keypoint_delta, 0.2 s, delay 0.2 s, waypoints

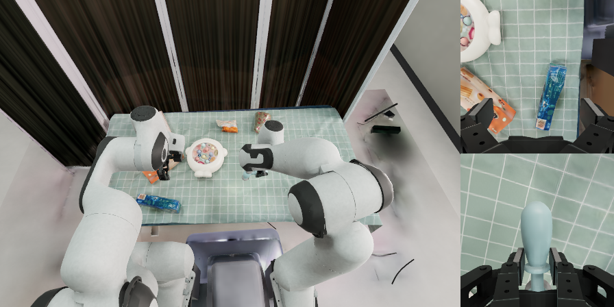R 120 1029 566, -10 99 -4, 27 -1 -96, 25. L -243 839 479, 0 100 4, -1 4 -100, 85. Camera 1166, -1 84 54, 100 1 0

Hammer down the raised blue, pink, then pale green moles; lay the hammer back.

R507545489513500478499500526
